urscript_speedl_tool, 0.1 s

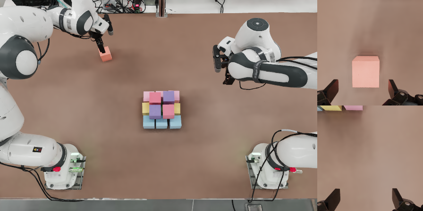R 329 841 478, 0 100 0, -1 0 100, 86. L -342 933 725, -1 100 0, 32 1 -95, 86. Camera 1035, 0 94 35, 100 0 0

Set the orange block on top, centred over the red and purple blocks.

speedl(in_tool([0.000, 0.000, 0.000, 0.00, 0.00, 0.00]), a=5) # right
rq_move(0) # right
speedl(in_tool([0.003, 0.001, -0.001, 0.00, 0.00, 0.00]), a=5) # left
rq_move(0) # left
